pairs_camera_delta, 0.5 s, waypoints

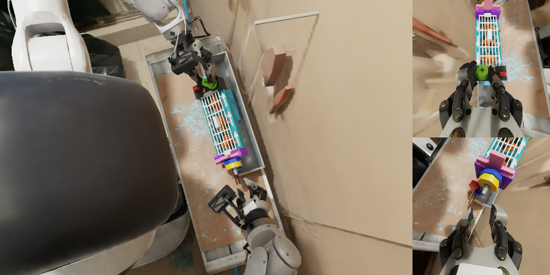R 109 139 868, -17 -54 82, 62 -71 -34, 38. L 2 -159 877, 50 79 36, -84 34 43, 23. Camera 1056, 0 -19 -98

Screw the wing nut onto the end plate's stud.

R: position x=+18 y=+18 z=+12 rotation rx=-9.1 ry=+21.1 rz=-33.8 grip=+3 | L: position x=+0 y=+0 z=+0 grip=-23
